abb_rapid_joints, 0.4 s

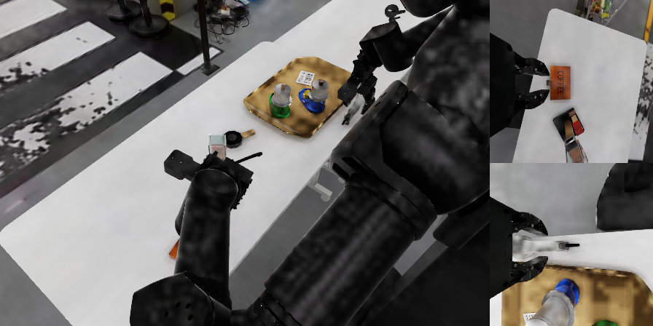R joints -16 -72 58 -106 21 41 52, 276 -463 43, -1 -20 -98, 100 -3 0, 55. L joints -25 69 -53 -123 122 22 69, 333 268 150, 25 6 -97, 20 -98 0, 38. Camera 5 535 918, 38 -48 -79, -78 -62 0
T_ROB_R: MoveAbsJ [-16.2,-71.7,57.7,-106.3,20.8,40.6,52.3], vmax, fine, tool0;
T_ROB_R: g_MoveTo 54.9;
T_ROB_L: MoveAbsJ [-25.5,68.9,-52.7,-123.2,121.9,22.3,68.7], vmax, fine, tool0;
T_ROB_L: g_MoveTo 37.7;

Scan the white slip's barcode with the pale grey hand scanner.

T_ROB_R: MoveAbsJ [-16.4,-78.7,55.6,-115.5,18.1,43.6,54.9], vmax, fine, tool0;
T_ROB_R: g_MoveTo 56.0;
T_ROB_L: g_MoveTo 38.4;
